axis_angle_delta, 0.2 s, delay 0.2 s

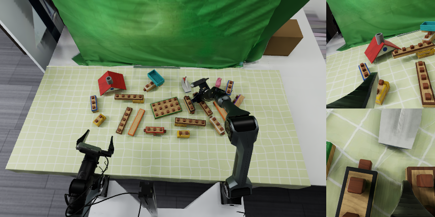R 497 -170 19, 43 26 -86, 53 -85 1, 31. L 180 286 171, 98 -7 -19, -12 -96 -26, 100. Camera -83 -6 977, 45 3 -89, 5 -100 0

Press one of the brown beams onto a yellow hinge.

right position: 0.0 -0.1 1.4; rotation: 0.02 0.94 -0.34 0.2; gripper: 0.0
